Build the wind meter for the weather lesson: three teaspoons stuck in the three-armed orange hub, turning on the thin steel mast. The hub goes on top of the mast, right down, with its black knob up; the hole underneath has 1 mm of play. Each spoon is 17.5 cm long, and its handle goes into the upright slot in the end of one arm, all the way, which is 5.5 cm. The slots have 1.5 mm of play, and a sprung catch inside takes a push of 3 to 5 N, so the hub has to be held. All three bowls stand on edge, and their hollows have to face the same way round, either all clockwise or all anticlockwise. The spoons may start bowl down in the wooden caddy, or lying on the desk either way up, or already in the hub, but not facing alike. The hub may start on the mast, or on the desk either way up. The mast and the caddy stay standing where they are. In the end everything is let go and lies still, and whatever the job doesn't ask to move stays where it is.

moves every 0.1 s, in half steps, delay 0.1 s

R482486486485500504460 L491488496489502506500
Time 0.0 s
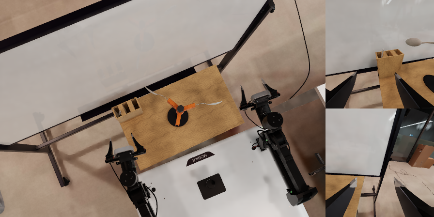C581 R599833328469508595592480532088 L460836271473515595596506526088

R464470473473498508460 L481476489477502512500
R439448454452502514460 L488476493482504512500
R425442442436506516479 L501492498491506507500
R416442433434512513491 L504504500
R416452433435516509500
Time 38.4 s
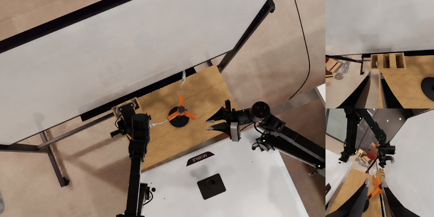C581 R546801279403505478480438575031 L464828291457573553588521542023

hold
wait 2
L491514511
L482530523
L478540530
L482538531
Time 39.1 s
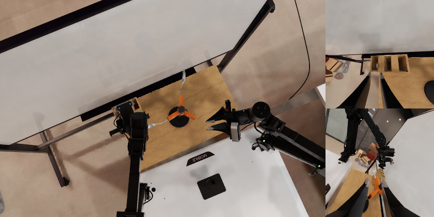C581 R546800279403505478480437575031 L461832293456573552588522543023

L485532530
L486528527
L493516517
L501506509
L502500505500504500477
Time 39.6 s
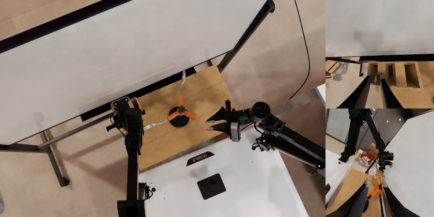C581 R546800279403505478480437575031 L457838298456573553588522543023

L503500503500502500477
L504500502500502500489
hold
hold
hold
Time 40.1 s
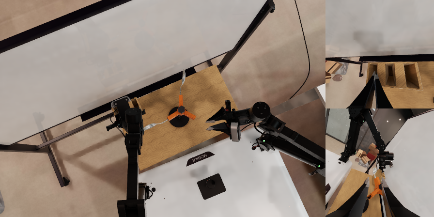C581 R546801279403505478480437575031 L457838298456573553588522543002

L502470501
L502440501
L500406500
L500392496
L501386494
L501386494
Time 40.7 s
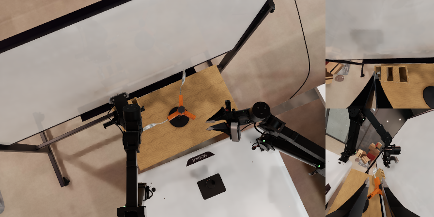C581 R546801279403505478480437575031 L457820299457572554588521543002

L501390494
L499392491
L506394492497504501499
L510394491499508502499
L542430499510532502499
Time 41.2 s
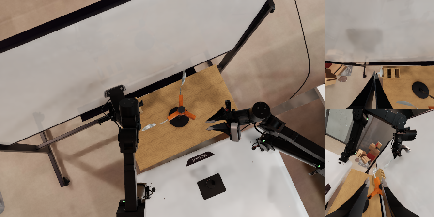C581 R546801279403505478480437575031 L458791300457571556589520541002

L569468506520554504499
L589486516528568506499
L590478524536570507499
L589476525538570508499
L592476524538570508499
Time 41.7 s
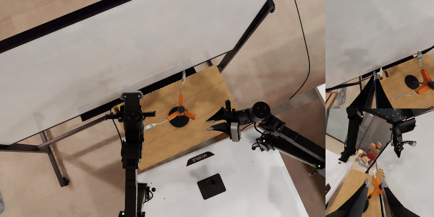C581 R546801279403505478480437575031 L474785302486558580598519504002

L593476523538572508499
L594474519538572508499
L597472513539572506499
L594474510541572507499
L593476501541572507499
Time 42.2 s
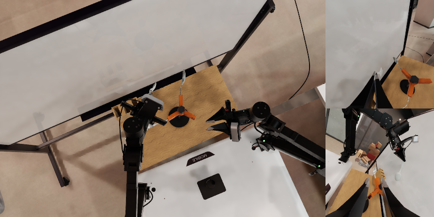C581 R546801279403505478480437575031 L495783306532536588586528458002

L594476495539572506499
L595480471539572506499
L596484450539570506499
L583500407533560505499
L571514376527548503499
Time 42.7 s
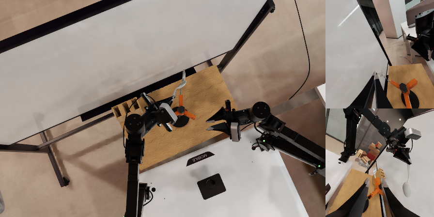C581 R546801279403505478480437575031 L516782301573517566554546429002

L564532366525546502499
L563544375525548502499
L552546400523540503499
L543536421521534502499
L523514458513518501499
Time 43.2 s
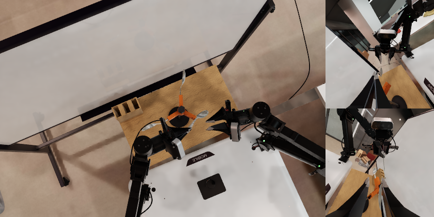C581 R546801279403505478480437575031 L530791273591510540527559424002

L510502482506510501499
L502496494
L502496496
L502496496
L502496496
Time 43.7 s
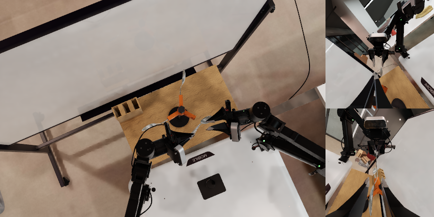C581 R546801279403505478480437575031 L532793270593509535522562425002

L501496498
L501496498
hold
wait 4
R484500497497498501500
R470500494497496503500
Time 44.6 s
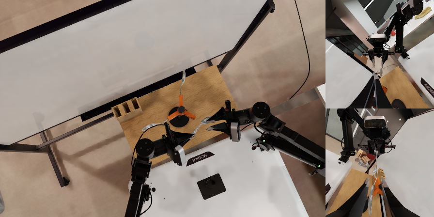C581 R545801279403505477480437575031 L532792269594509534521562425002

R467498497496496505500
R476494500498498506500
R480494500
R483496499
R483496499
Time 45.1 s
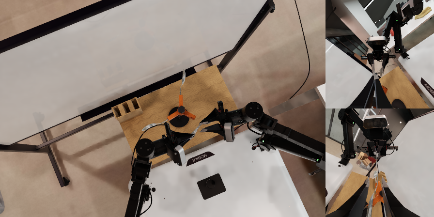C581 R539801277404503474477439576031 L532792269594509534521562425002

R483494499
R482494501
R482492501
R490492502
R497492503
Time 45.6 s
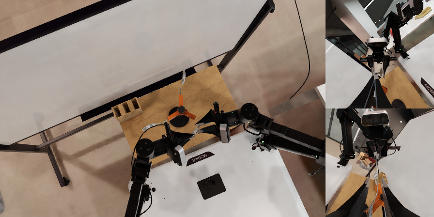C581 R536802277404503474477439576031 L532792269594509534521562425002

R498494504501502503469
R498494504501502503469
R498494504501502503483
R501502492
R501504492
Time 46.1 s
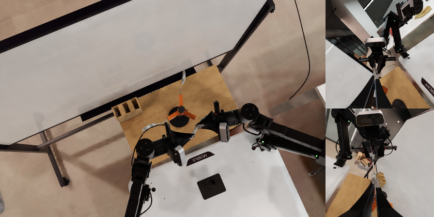C581 R535800278403501477481439577004 L533792269594509534521563425002

R501504492
R501502492
hold
hold
hold
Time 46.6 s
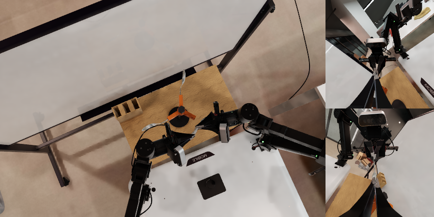C581 R535801277403502475479438576003 L533792269594508533521563425002

L499500502500498500526
L498500504500498500526
L499502502500498500518
R498498514500508500498
R498498514500508500498 L480500491
R498498510500506500498 L457500484
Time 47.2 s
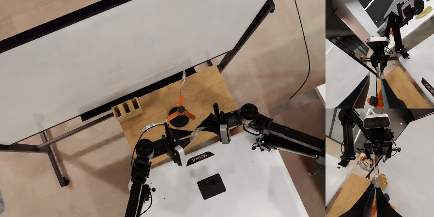C581 R535801276404502472477438575003 L531792270593508535522563426026

R506508507492514492498 L450516496484496502500
R515520504485522485498 L451534512468490504500
R526540505471536472498 L467552540452482505523
R532556507462548462498 L483564556443478506523
R536562511457554458498 L489568567440472507513
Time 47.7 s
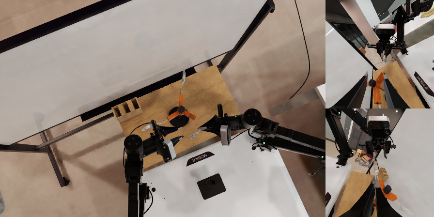C581 R539804276401510488484449585003 L521797274589518542530547417042

R539564515458556456498 L488568569439470506500
R539558515459558458498 L489564567440472507500
R542556514459558458498 L489566565440472507500
R544556515458558460498 L491554551450476505500
R545556513458558460498 L493542536459482504500
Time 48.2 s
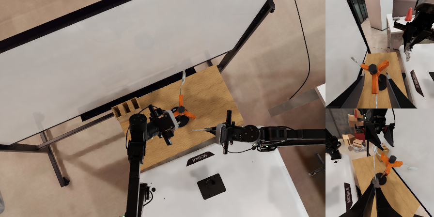C581 R548818277412544520511479597003 L518813291577544546548509413049

R545556511458558460498 L497520516478492501500
R547556507460558461498 L501508503491498501500
R529550513468548469498 L502502496
R510542517477536477498 L502500496
R499522513487520490498 L502500496
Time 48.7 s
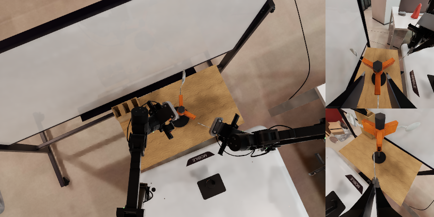C581 R556830279441574532545497589003 L517817295573551545553498415049

R498506504494508498498 L503500497
L503500497
hold
hold
hold
hold
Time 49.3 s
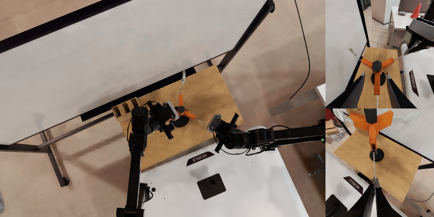C581 R556832280445577533550499586003 L517817294574551545553498415049

hold
L513506506
L524512510
L524516515
L514514513
L512512514
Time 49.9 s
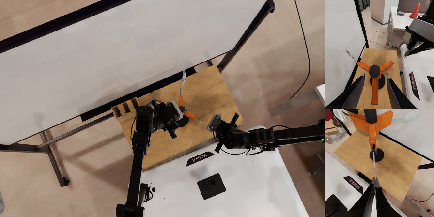C581 R556832280445577533550499586003 L522818295574551543552498414049

L510512513
L510512511
L509510510
L510510511
L510512511
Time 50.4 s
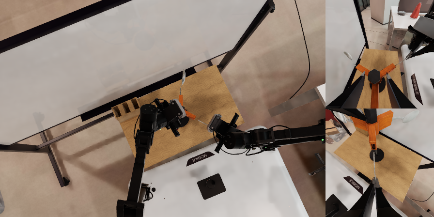C581 R556832280445577533550499586003 L524820297574551544552498414049

L505510509
L500506504
L498504504
L498502504500498500460
L498502504500498500460
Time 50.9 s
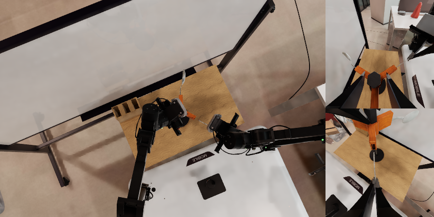C581 R556832280445577533551499586003 L526821298574551544552498415043

L498502504500498500464
L500502500500500500475
L500502500500500500475
L500502500500500500475
hold
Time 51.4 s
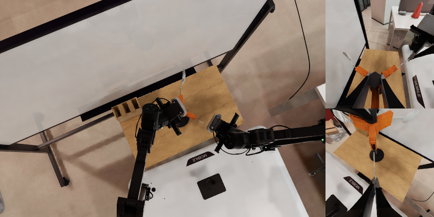C581 R556832280445577533551499586003 L526821299574551544552498415026

hold
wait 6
R497496503 L498508499497498501490
R491492507504502502498 L496512498495498502490
R489494504502502501498 L496512498
R487498501499500502498 L496512498
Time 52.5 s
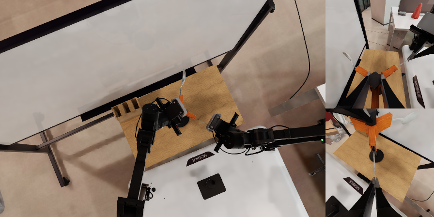C581 R555831280445577534551498586003 L526821299574550544552498415026

R489498500 L496512498
R489500500 L496512498
R492500499 L496512498
R492498499 L496510498
R491498501 L497510497
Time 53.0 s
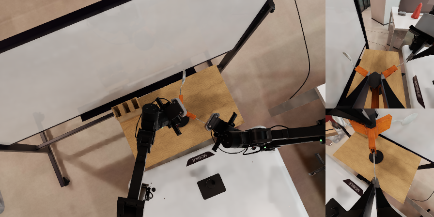C581 R554831281446576535552499585003 L526821299574550544552498415026

R489498500 L497510497
R487500501 L497510497
R483498504 L497510497
R486498503 L497508497
R492498499 L497508497
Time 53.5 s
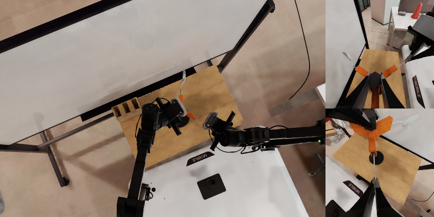C581 R552831282446576534552499585003 L526821299574550544552498415026

R496500498 L496508498
R496500498 L496510498
R496500498 L497510497
R497500497 L497508497
R497500497 L497508497
L499508497
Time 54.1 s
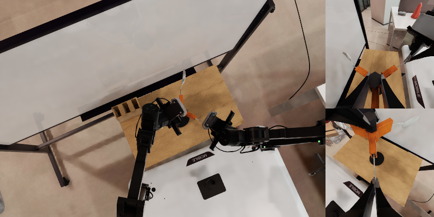C581 R551831282445576534552499585003 L526821299574550544552498415026

L499508497
L496508498
L496510498
L497508497
L497508497
L497508497
R491502507 L497510497
R479502513501500498498 L499508497
R472500514 L500508496
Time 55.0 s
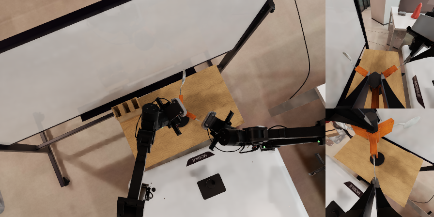C581 R550831283445576534552499586003 L526821299574550544552498415026

R472498514 L501508494496500500490
R474496515499500502498 L503508493
R472494514 L506508492494502499490
R472494514 L507508490494504499490
R470492513500500504498 L507506488494504498490
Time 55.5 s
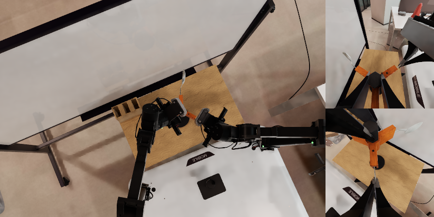C581 R544832286446577534552499586003 L526821298574551544552497415026

R479492508501500507498 L507506490494504498490
R481488509501502507498 L511506485493504497490
R482484512503502508498 L514506482493506497490
R483484510503502508498 L514506482493506497490
R488486508501502507498 L514506482493506495490
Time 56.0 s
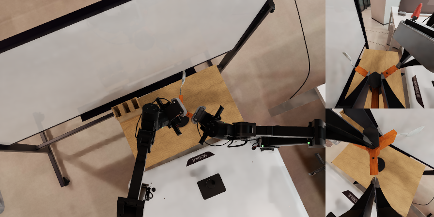C581 R541832287445577534552499586003 L526821298574551544553497415026

R489484506501502507498 L513504484493508495490
R490488502501502507498 L510504487494506498490
R495492502500502504498 L506506492496504498490
R497494501499500502498 L502506496499502502490
R500498500 L498506499499500502490
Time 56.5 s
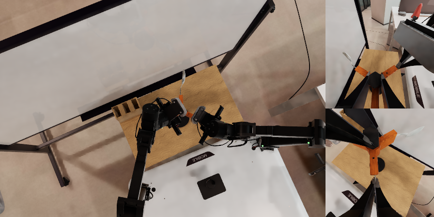C581 R541832287445577534551499586003 L526821299574551544553497415026

L497508497
L500508496
L500508496
L499508497
L499508497
L500508496
L500508496
L499508497
L499508497
L500508496
L500508496
L499508497
L499508497
R500498500500500500522 L499502497
R500500500500500500522 L500498500
R502502501500500500516
R503506499
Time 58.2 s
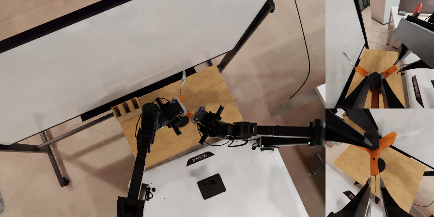C581 R541831287444576533551500586022 L526821299574551543552497415026

R517486490 L498498499499500502525
R532464481 L498498499499500502525
R532442477 L500496500500500500521
R522436475498500499500 L508476506511504494500
R517436475 L508474506511504494500
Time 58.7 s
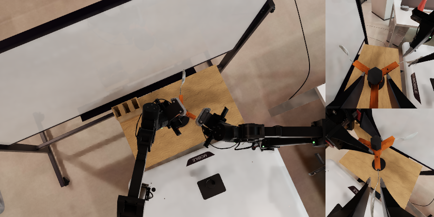C581 R544822284443575533550501587023 L524825298571556542554494416050

R513460484 L507478503509504495500
R508462486499500497500 L485474489
R502452479498498499500 L466466479
R502462486 L454456471504500502500
R503490497 L458458471506500502500
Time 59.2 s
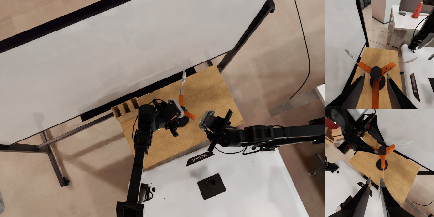C581 R544809279440574530548504587023 L521818296573552544553497415050

R506508502501502494500 L464464473
R504506502 L470472478503502503500
R504504502 L482484486
R504504502 L488486488504502502500
L487486490
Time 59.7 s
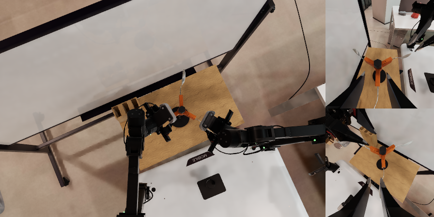C581 R545808279441575530549503587023 L514811292572552546554500416050

L486482492504500502500
L491486492
L491488492504502502500
L490488493
L490486493504500502500
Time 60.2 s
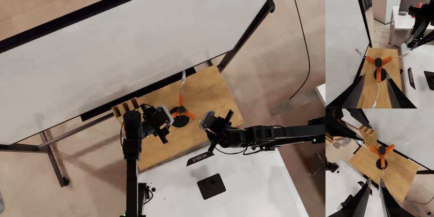C581 R545809279442575531549503587023 L511808290571551547554503416050

L492488492
L495494496
hold
hold
hold
